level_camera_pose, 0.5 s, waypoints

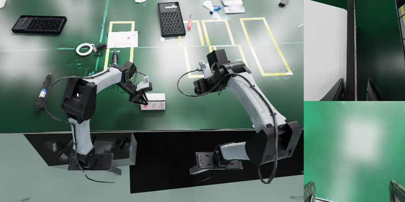R 230 673 412, -9 95 31, 96 0 27, 80. L -51 786 408, 64 71 -28, 1 -37 -93, 26. Camera 848, -2 89 46, 100 2 0
R558668353491595531596500527080 L487697352564571472501463407026

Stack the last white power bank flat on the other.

R558668353491595531596500527081 L480686355563573473501465406039
